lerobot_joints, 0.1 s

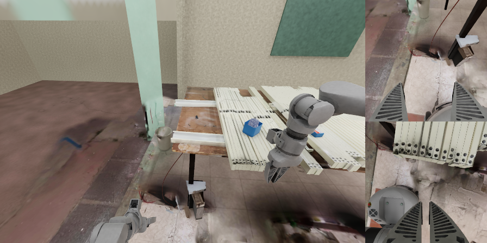R joints 39 -75 -98 -100 153 -67 -63, 431 -345 135, 0 0 -100, 9 -100 0, 17. L joints 69 0 0 -101 -1 53 0, 423 230 -188, 48 -1 -87, 0 -100 1, 119. Base. Camera 51 26 670, 84 -1 -54, -1 -100 0
{"right_j1.pos": 38.5, "right_j2.pos": -75.0, "right_j3.pos": -98.4, "right_j4.pos": -100.3, "right_j5.pos": 153.1, "right_j6.pos": -67.3, "right_j7.pos": -63.4, "right_grip.pos": 14, "left_j1.pos": 68.5, "left_j2.pos": 0.5, "left_j3.pos": -0.2, "left_j4.pos": -101.1, "left_j5.pos": -0.7, "left_j6.pos": 53.5, "left_j7.pos": -0.4, "left_grip.pos": 99, "forward.pos": 0.0, "left.pos": 0.0, "turn_left.pos": 0.0}

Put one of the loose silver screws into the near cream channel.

{"right_j1.pos": 38.5, "right_j2.pos": -75.1, "right_j3.pos": -98.4, "right_j4.pos": -100.3, "right_j5.pos": 153.1, "right_j6.pos": -67.3, "right_j7.pos": -63.4, "right_grip.pos": 14, "left_j1.pos": 68.5, "left_j2.pos": 0.5, "left_j3.pos": -0.2, "left_j4.pos": -101.1, "left_j5.pos": -0.7, "left_j6.pos": 53.5, "left_j7.pos": -0.4, "left_grip.pos": 99, "forward.pos": 9.8, "left.pos": 2.8, "turn_left.pos": 0.3}
